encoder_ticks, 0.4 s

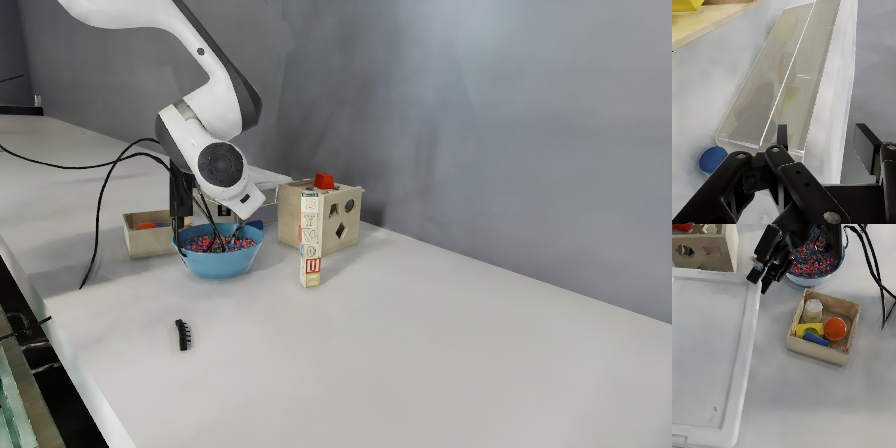R joints 22 6 -34 -143 97 114 -55, 532 94 121, 49 81 -34, 18 29 94, 54. Camera 43 -746 356, 69 66 -31, 70 -71 6
2296,2112,1663,417,3151,3344,1419,54

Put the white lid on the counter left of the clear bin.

2295,2112,1664,417,3149,3344,1421,50
